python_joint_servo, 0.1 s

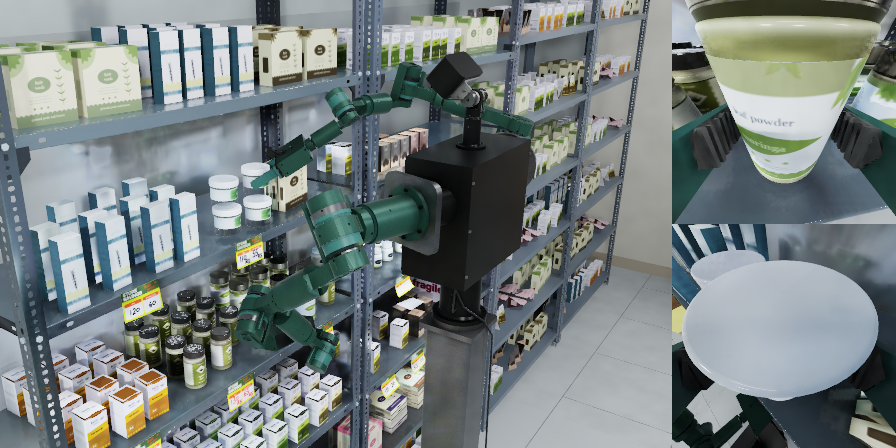R joints 16 93 -1 -68 59 55 59, 512 113 513, 63 56 -54, 66 -75 0, 75. L joints 36 83 41 -70 15 85 -141, 507 143 77, 96 -13 -25, -13 -99 1, 67. Camera -710 1447 1041, 55 -76 -34, -81 -58 0
right.servo_j([0.272, 1.616, -0.015, -1.180, 1.031, 0.967, 1.021])
right.gripper.move(0.075)
left.servo_j([0.628, 1.445, 0.721, -1.226, 0.260, 1.488, -2.454])
left.gripper.move(0.067)

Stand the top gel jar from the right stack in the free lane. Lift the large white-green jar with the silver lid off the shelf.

right.servo_j([0.319, 1.595, 0.009, -1.219, 1.079, 0.996, 1.004])
right.gripper.move(0.058)
left.servo_j([0.583, 1.319, 0.738, -1.459, 0.370, 1.555, -2.422])
left.gripper.move(0.053)
